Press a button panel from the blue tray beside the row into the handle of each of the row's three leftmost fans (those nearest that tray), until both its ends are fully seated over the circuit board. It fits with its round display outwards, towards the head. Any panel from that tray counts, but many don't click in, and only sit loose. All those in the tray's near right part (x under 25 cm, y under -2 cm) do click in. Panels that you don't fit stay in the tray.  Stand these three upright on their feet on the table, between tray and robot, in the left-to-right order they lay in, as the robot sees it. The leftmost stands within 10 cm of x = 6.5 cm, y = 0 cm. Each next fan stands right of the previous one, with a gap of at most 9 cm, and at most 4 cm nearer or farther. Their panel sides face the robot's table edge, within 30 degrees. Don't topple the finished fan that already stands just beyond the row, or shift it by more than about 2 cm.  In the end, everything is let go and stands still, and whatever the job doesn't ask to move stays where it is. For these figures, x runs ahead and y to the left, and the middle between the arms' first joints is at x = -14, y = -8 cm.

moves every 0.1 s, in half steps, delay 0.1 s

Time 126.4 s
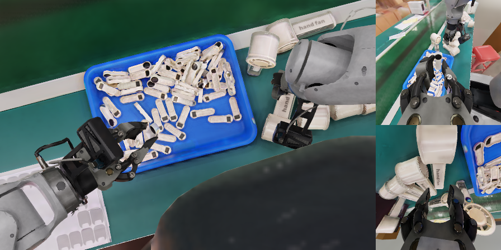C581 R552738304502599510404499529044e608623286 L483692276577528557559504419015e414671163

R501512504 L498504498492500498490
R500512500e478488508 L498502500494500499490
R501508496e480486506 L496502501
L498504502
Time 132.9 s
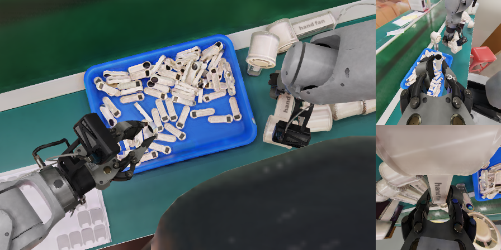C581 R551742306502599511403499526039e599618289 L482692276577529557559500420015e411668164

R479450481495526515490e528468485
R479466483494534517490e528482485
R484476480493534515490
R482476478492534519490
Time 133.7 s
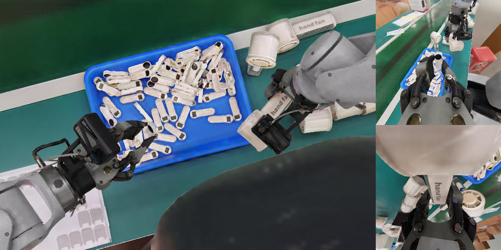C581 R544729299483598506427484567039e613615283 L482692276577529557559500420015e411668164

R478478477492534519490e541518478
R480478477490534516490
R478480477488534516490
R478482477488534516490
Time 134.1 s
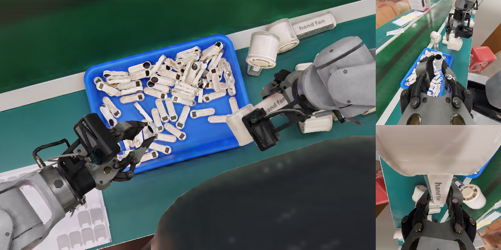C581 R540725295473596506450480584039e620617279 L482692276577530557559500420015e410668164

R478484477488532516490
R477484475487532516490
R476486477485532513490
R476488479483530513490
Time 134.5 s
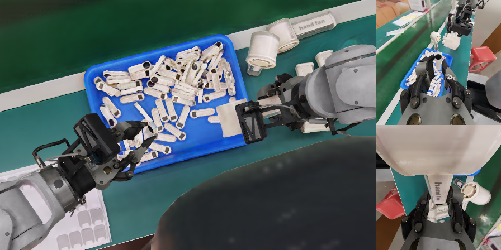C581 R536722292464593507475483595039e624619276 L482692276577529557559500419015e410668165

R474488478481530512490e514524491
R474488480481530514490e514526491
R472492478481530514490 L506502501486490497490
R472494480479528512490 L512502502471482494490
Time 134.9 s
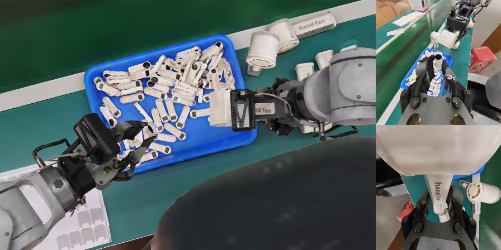C581 R531719289457590504499495600039e626623274 L482693276576530558561498421015e410668165

R470492479477526512490 L522498494467482493490
R471494484477528512490 L521496496469482493490
R469496483475526511490 L523496499469482493490
R469498483473526511490 L522496501469482493490
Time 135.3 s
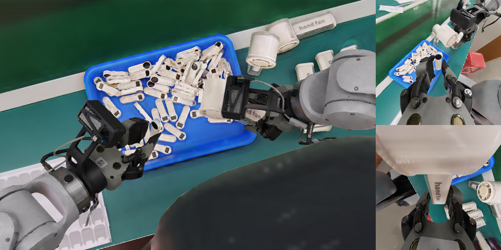C581 R525718285450587500520512597039e626625275 L484694276568542560572477435015e411669166

R466498485473526511490 L523492499471482492490
R466500485473524513490e497528504 L523492499471482492490
R466500485471524512490e498530502 L523494499471482492490
R468502485469526512490 L522492501471482492490
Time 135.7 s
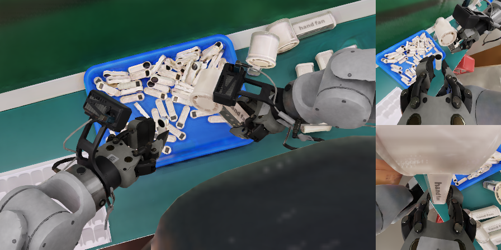C581 R519717283442581493536533587039e625629276 L488694276561553558579459454015e414674170

R466500487471526510490 L522494501469480491490
R466500485471524510490 L524492501469480491490e531536545
R464500484471524512490 L524492501471484492490e531534549
R466502485471524512490 L523492505473484492490
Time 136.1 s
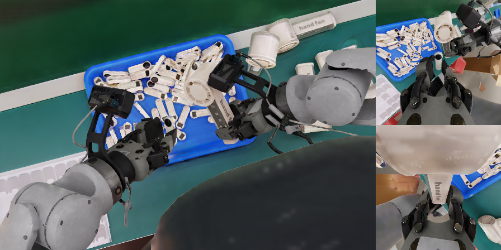C581 R512717281434575489548553570039e624634276 L491695276555564553582447479015e419680178

R467498483473522511490 L520502510480486496490
R467494481476520509490 L520508510488492498490
R479494485487512505490 L513508505492496498490
R484490487 L509506506
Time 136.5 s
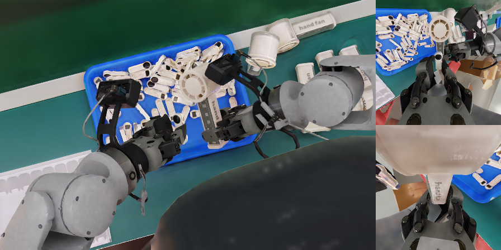C581 R507717279428568487554567551039e622637277 L495695277553569549581442494015e422684186

R485484485 L507506508
R483482484 L507508506
R484484488 L505506505
R486484489497500504490e500508498 L505506505
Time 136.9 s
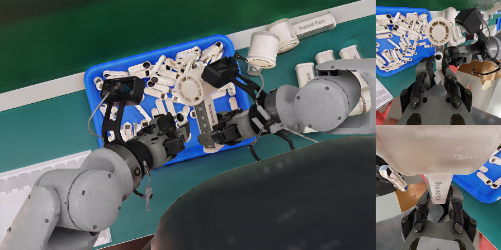C581 R505715277428568487555567549039e622638277 L496697278553570548581442495015e423684187

R486484489e500508498 L505504505
R488486487 L505504505
R490488488 L505504505
R492492490 L504502503
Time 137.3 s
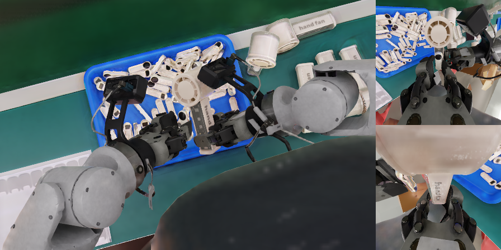C581 R503713275427567487555568549039e622639277 L497698279553570548581442495015e424685188

R495494495
R495494495
R495494495
R495494495
R496496497
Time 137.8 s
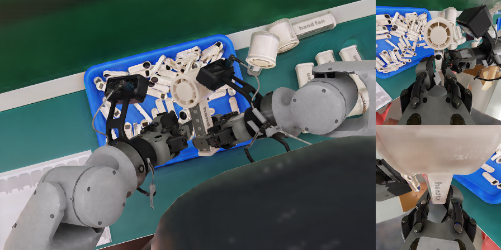C581 R502713275427567487554569549039e621639277 L497698279553570548581442495015e424685188

hold
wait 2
L508510502
L514518503498500498490
L514520501497500495490
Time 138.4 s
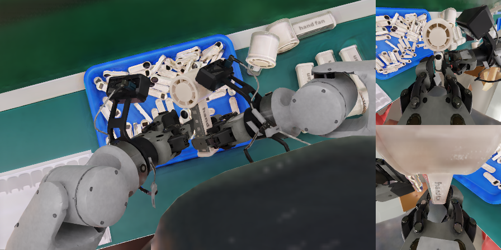C581 R502712274427567487554569549039e621639277 L498699280553569549581442494015e425685188

L508512500
L509512498
R498498498 L510514500
R497498495 L512516501
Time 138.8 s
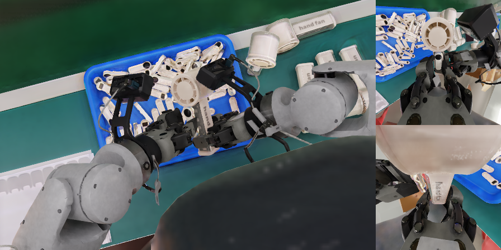C581 R503713275427567487555568548039e621639277 L499701281554569549580441495015e426686188

R495494495 L512516501
R493492492 L512516501e517508497
R492490488 L513516499e517508497
R491488486 L509514496
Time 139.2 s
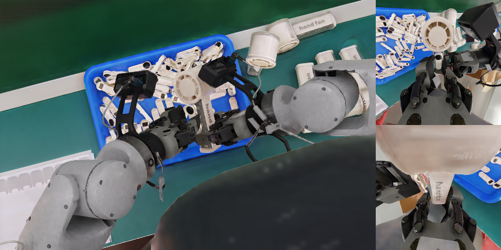C581 R504714277428568489557567548039e622639277 L501702283553569550581441495015e428687189

R489486483499496504490 L508512493
R489486483499494504490 L506512493
R487486483499494506490 L506512493
R487486483499494506490 L506510493
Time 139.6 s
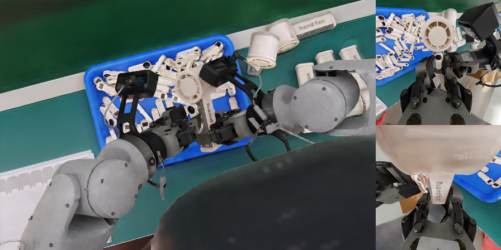C581 R504714277428569489557567547039e622639277 L501702283554568550580441495015e429688189

R487486483499494506490 L506510493
R487486483499494504490 L506510493
R487486483499496504490 L506510493
R487486483499496506490 L506510493
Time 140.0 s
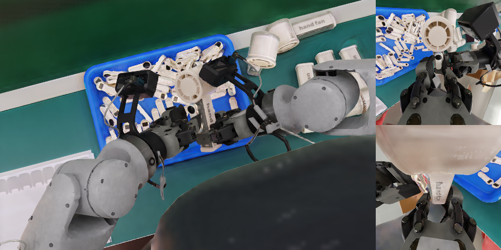C581 R504714277428569489557567547039e622639277 L501702283554568550580441495015e429688189

R487486483499494506490 L506510493
R489486483499494506490 L506510493
R489486483499494504490 L506510493
R489486483499494504490 L506510493
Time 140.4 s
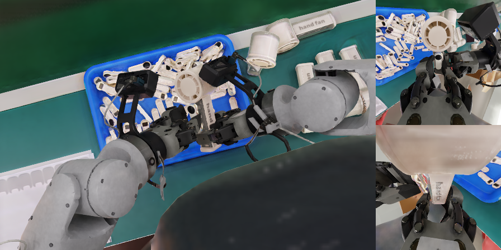C581 R504714277428569489557567547039e622639277 L501702283554568550580441495015e429688189

R489486483499494504490 L498500489
R487486483499494504490 L490492488
R489486485501496504490 L487486485
R494490491 L487486485
R499498496 L486486487
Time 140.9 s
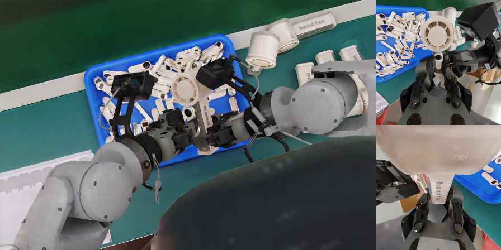C581 R502712275427567487554568548039e621639278 L499700281554569548580441495015e427687188

R502502500 L484486488
R503506505 L489492492
R503506505 L497498495
R503504505
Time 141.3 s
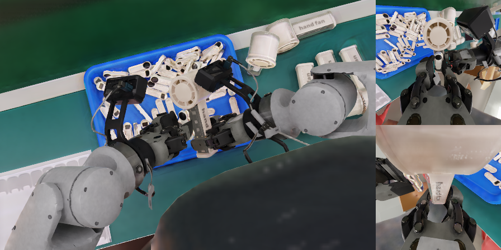C581 R502712274427567486554569549039e621638278 L497698279554569548580441495015e426686187

R504504503
R502502502
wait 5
R520522510508490491490
R539542520518480483490
R545540509521474480490
R545528491517470479490
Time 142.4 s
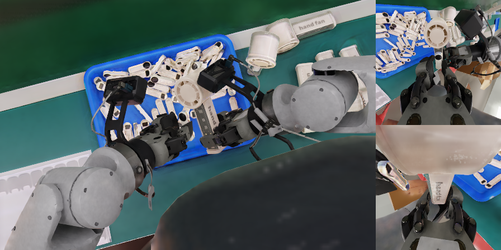C581 R508718276434574486554560559039e621637278 L497698279554569548580440495015e426686186

R544524483515470477490
R545524481515470477490
R545524479515468479490
R545524481515470479490e490494508
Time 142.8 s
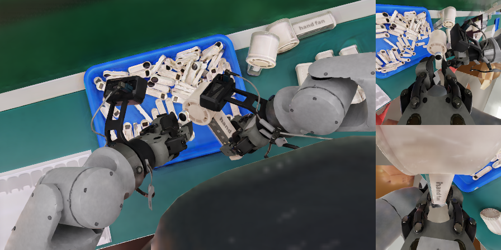C581 R518724273451585482548543576039e619634280 L497698279554569548580440495015e426686186

R545524481515470479490e488496510
R543524478513470478490
R545526479513468476490
R545526481515468477490
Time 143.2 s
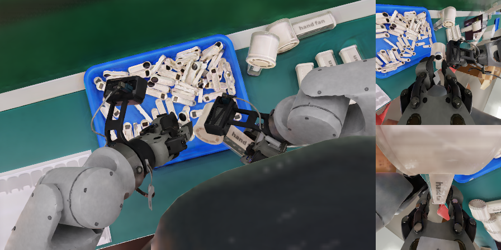C581 R528730270470594483536528589039e616632282 L497698279554569548580440495015e426686186

R545526479515468477490
R545526479513468476490
R545524479513468478490e470502514
R547524481515470479490e468504514
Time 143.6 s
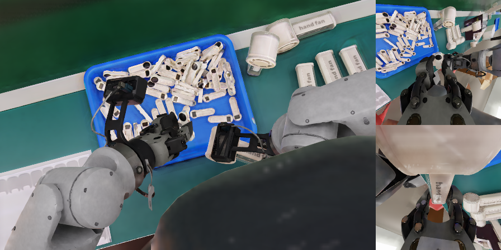C581 R538735267490599489518513597039e609630286 L497698279554569548580440495015e426686186

R548528475513470476490
R548528475513468476490
R535538481510476482490
R524546483504484489490
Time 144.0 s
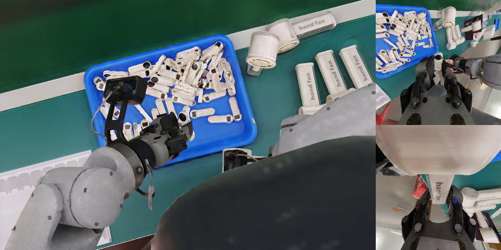C581 R547741264506600499500501600039e601631289 L497698279554569548580440495015e426686186

R514534491502490492490
R507528495
R500530500e498528498
R502530498e501530496
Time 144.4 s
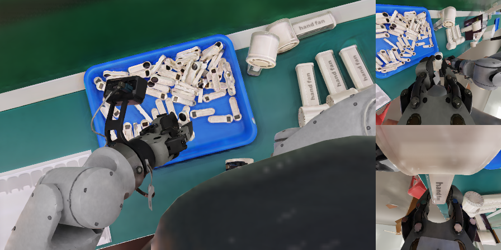C581 R549748263511599502494499600039e596634290 L497698279554569548580440495015e426686186

R501524494
R500516498
R500512498
R500514500
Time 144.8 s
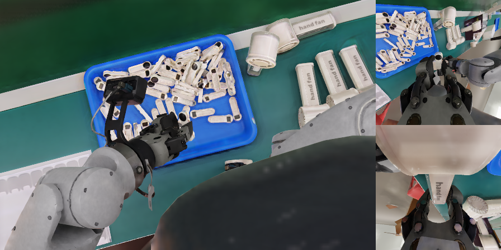C581 R549752262511599501494499600039e596639290 L497698279554569548580440495015e426686186

R500512498
R502506498500500500514
R502502498500500500508
R500502500500500500505
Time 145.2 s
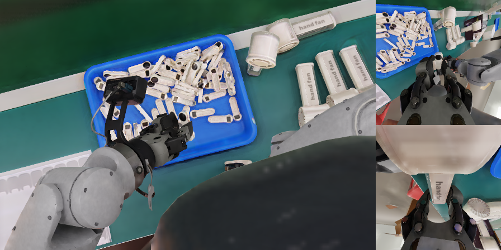C581 R549754262511599501494500600043e595640290 L497698279554569548580440495015e426686186

hold
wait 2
R506500501
R512502501
R514502501
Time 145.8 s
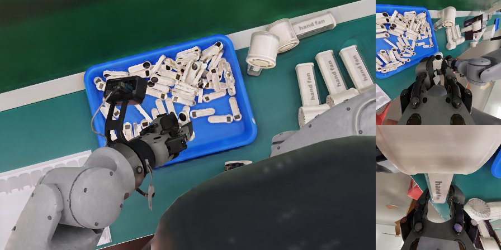C581 R550754262511599501494499600046e596640290 L497698279554569548580440495015e426686186

R508500502500500500460
R502498500500500500460
R500498500500500500462
R500498500502500500462
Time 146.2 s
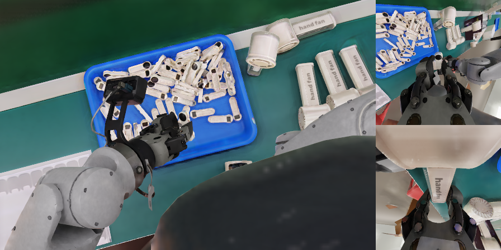C581 R551755262511599501494500600039e597640289 L497698279554569548580440495015e426686186

R500498502502500500462
hold
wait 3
R498470500
R496440501498502502490
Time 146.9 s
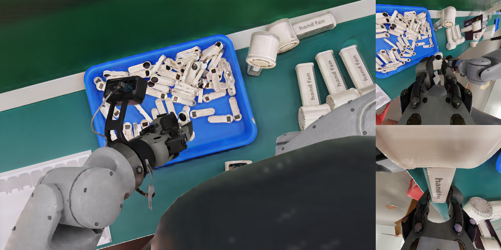C581 R552754262511599502494499600039e597638289 L497698279554569548580440495015e426686186

R491428504
R477440514496512511490 L500500500498502500490
R462452515490522518490e557488479 L500500500496502499490
R453464521489530522490e558502475 L497500504496502501490
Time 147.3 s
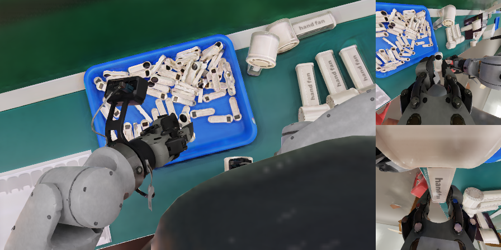C581 R548741262506600497499503600039e603632288 L497698278555569547580440495015e425686187

R449470518487532524490 Le487492516
R451474518487532524490 L502500500496502499490e485490515
R450474522487532524490
R451474520487532524490
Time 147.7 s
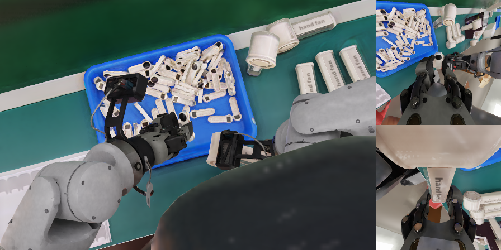C581 R538735265488599488519514597039e613633284 L497698279555570545580440496015e424685189

R451474520487532524490
R453476519485530523490
R453476521485530521490
R453474521487532522490 Le488492508
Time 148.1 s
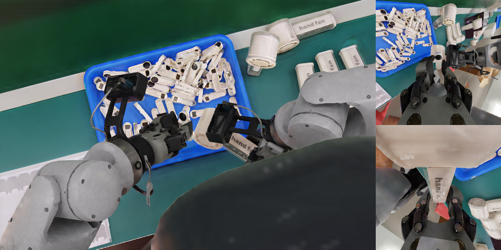C581 R527729269468593482536529588039e618635280 L497698279555571545580440496015e424685189

R451474520487530524490e520526482 Le488492508
R453476519485530523490e518528481
R453476519485532523490
R453476519485532521490
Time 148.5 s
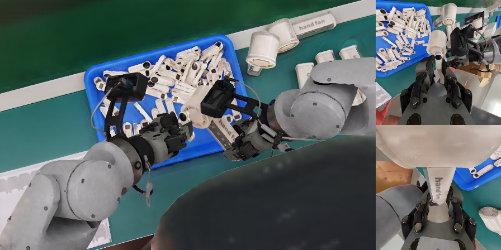C581 R517723272449584482548545575039e621639277 L497698279555571544580440496015e422684190

R457476520486528519490
R475486513491516512490
R478488506494514511490
R475484503491516512490
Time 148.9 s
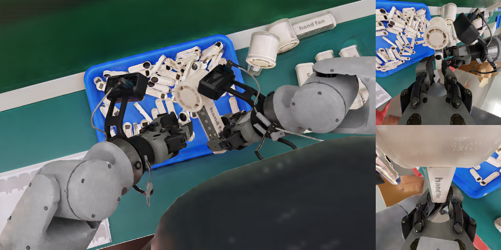C581 R509719275437576485553557563039e622642276 L497698279555571544580440496015e422684190

R477484501491514512490
R485490501494510507490
R491492496495506505490
R491490494495504505490
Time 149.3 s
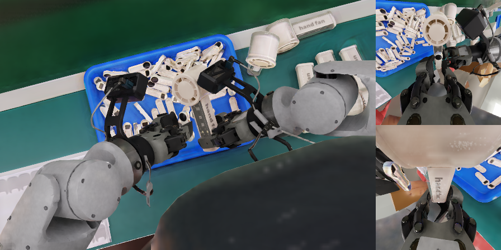C581 R505716276431571487554564555039e623643275 L497698279555571544580440496015e422684190

R491488492495504503490
R491488494495506503490
R491490494495506505490
R491492494495504505490
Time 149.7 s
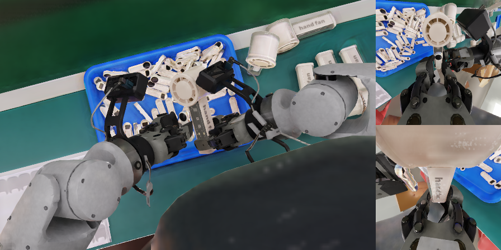C581 R503714274428568487554567551039e623644275 L497698279555571544580440496015e422684190

R495494495
R496496497 Le493496505
Le493496505
hold
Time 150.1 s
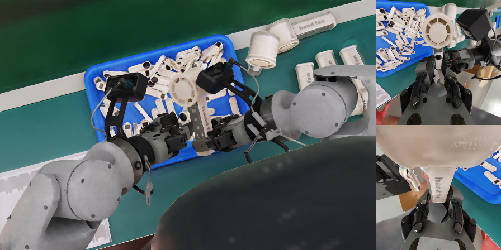C581 R502713273427567486554568549039e623644275 L497698279555571544580440496015e422683190

hold
hold
L507508506
L512516511
L514516511
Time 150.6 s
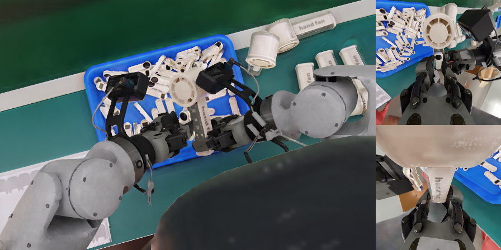C581 R502713273427567486554569549039e623644275 L498699279555571544580440496015e422683191

L509508508
L507506506
L507508508
L505506505
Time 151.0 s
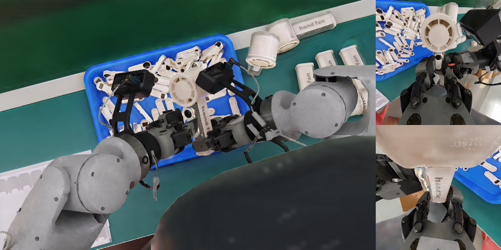C581 R502713273427567487554569549039e623644275 L500702281555571544580440496015e423684192

L505504505
L507506506
L507508508
L507508508
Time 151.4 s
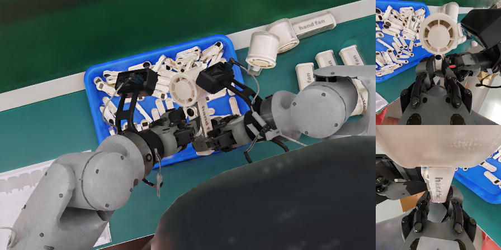C581 R503713274427567487554568549039e623644275 L501703282555571544580440496015e424685192

R498498498 L505506505e514508503
R497496495 L504504501e512506501
R497496495
R497496495
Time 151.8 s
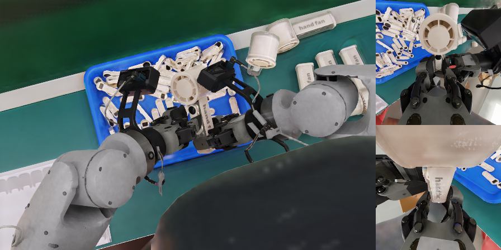C581 R503713274427568487555568548039e623644275 L501704283555571544580440496015e426686193

R497494495
R497494495
R495494495
R495496495
R497496495
R497496495
R497496495
R497496495
R497496495
R497496495 L498498498498502500514
R497496495 L495494495498502500508
R496496497 L496496497500500500505
hold
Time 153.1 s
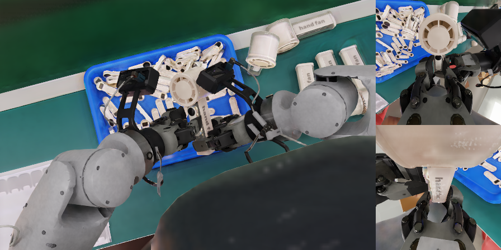C581 R502713273427567487554569549039e623644275 L501703282556571543580440496017e425685192

L482478486
L465458470
R505504507 L470462477504500501500
R495516497513496507490 L469476483512506502500
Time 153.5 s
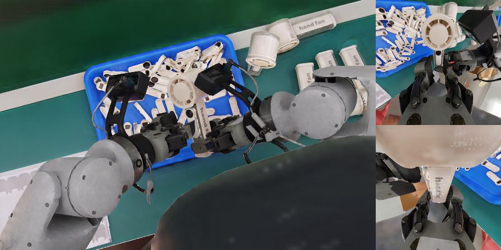C581 R502712273427566486553569549039e623644275 L497698279555571544580440496021e422683189

R482526486528490514490 L463480482520512504500
R478534467527484516490 L456488485527514506500
R477532463527482518490 L458494487531518507500
R478534469529484516490 L458502487529518506500
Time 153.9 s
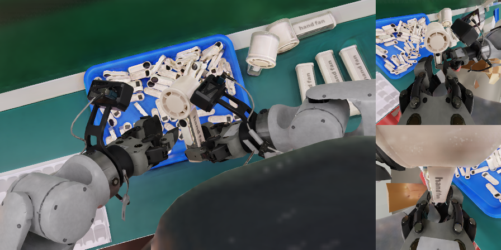C581 R498716270420560492541563566039e622647275 L490694276558564550580445477021e417679180

R478536469529486516490 L457500489531516507500
R476534466527484518490 L455502489531516507500
R478534467527484516490 L455504489529518506500
R478534469529484516490e481542494 L455506491529516506500
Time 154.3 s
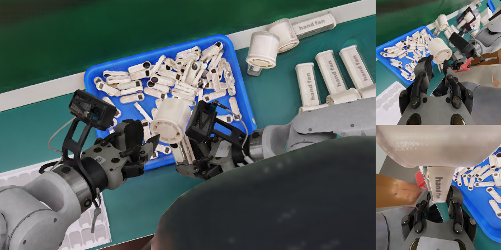C581 R492721265413550495524550583039e618653276 L482693274563553556577457453021e412671167

R476534466529484518490e479544492 L455504493531516507500
R478534469527486518490 L455504491529518506500
R478534467529484516490 L455502493529516508500
R476534466529484516490 L455502493531516507500e516500475
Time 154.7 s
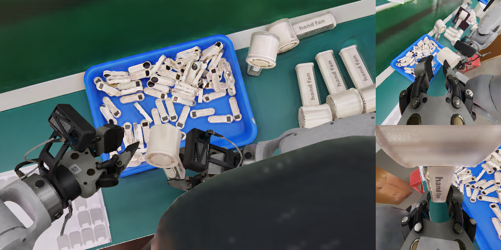C581 R487727260408538495508531595039e613660275 L473693273569543558571475434021e411665159

R476534468529484516490 L457500491531518507500e516506481
R476534468529484516490 L454500494532516505500
R476534468529484516490 L456498495532516505500
R478542469524488513490e464544484 L471500500518506502500e492490500
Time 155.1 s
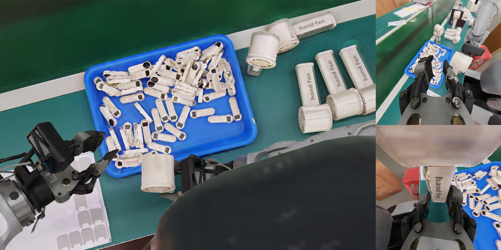C581 R482732254404527492494509599039e605667275 L465692270576532556561496421021e413666156

R480546469516490510490e468544479 L489498506e469466504
R488532479507496506490 L501504494
R491528486 L501504496
R490528488 Le472468506
